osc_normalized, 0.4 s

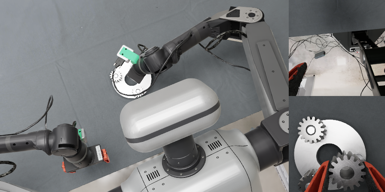R 371 -22 69, 28 19 -94, 57 -82 0, 42. L 129 229 166, -29 -4 -96, -11 -99 7, 97. Camera 67 83 1316, 16 -7 -98, -40 -92 0

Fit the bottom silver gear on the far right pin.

[0.023, -0.034, -0.003, 0.002, -0.003, -0.039, 0.43, 0.000, 0.000, 0.000, 0.000, 0.000, 0.000, -1.00]
